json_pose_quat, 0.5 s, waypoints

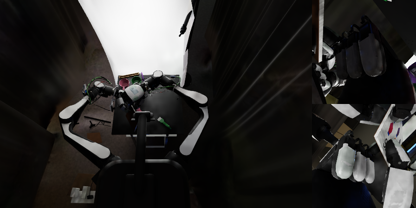R 294 69 238, -75 11 -65, 29 -83 -47, 6, tips 37 86 67, 37 56 71, 23 74 6, 39 72 -7, 54 70 -19. L 305 93 201, -80 -47 36, 28 -84 -47, 4, tips 36 -89 71, 35 -57 72, 19 -74 13, 34 -73 -1, 48 -73 -14. Camera -162 -47 1163, 46 -2 -89, -7 -100 -1
{"right": {"position": [0.294, 0.069, 0.238], "rotation": [0.165, -0.876, -0.240, 0.385], "gripper": 0.006, "thumb": [0.037, 0.086, 0.067], "index": [0.037, 0.056, 0.071], "middle": [0.023, 0.074, 0.006], "ring": [0.039, 0.072, -0.007], "little": [0.054, 0.070, -0.019]}, "left": {"position": [0.305, 0.093, 0.201], "rotation": [0.002, 0.489, 0.287, -0.824], "gripper": 0.004, "thumb": [0.036, -0.089, 0.071], "index": [0.035, -0.057, 0.072], "middle": [0.019, -0.074, 0.013], "ring": [0.034, -0.073, -0.001], "little": [0.048, -0.073, -0.014]}}

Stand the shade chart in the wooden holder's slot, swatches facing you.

{"right": {"position": [0.295, 0.069, 0.237], "rotation": [0.166, -0.876, -0.239, 0.385], "gripper": 0.000}, "left": {"position": [0.316, 0.106, 0.197], "rotation": [0.002, 0.492, 0.285, -0.823], "gripper": 0.040, "thumb": [0.035, -0.101, 0.075], "index": [0.036, -0.047, 0.076]}}
